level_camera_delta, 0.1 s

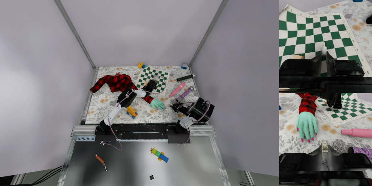R 296 934 415, -72 20 67, 68 -3 73, 19. L 152 938 681, 43 29 86, 89 1 -45, 15. Camera 957, -1 86 51, 100 2 0

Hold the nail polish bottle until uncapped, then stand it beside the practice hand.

R497505495496500502481 L502497503500500500486
